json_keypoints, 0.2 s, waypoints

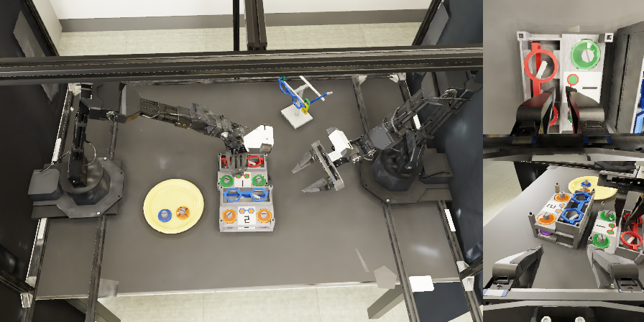R -47 -164 103, -30 90 -32, 95 32 0, 62. L 38 -4 42, -1 -26 -97, -100 4 0, 13. Camera -628 38 1175, 52 -3 -86, -5 -100 0
{"right": {"points": [-11.0, -271.8, 141.0, -86.1, -177.0, 102.9, -8.2, -150.9, 102.9]}, "left": {"points": [40.0, 27.5, 158.2, 21.7, -3.3, 42.5, 55.0, -4.5, 42.3]}}

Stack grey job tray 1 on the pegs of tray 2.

{"right": {"points": [-11.0, -271.7, 141.2, -86.5, -177.0, 103.0, -7.7, -150.6, 103.0]}, "left": {"points": [39.3, 29.8, 150.2, 20.8, -0.9, 34.4, 54.5, -2.1, 34.2]}}
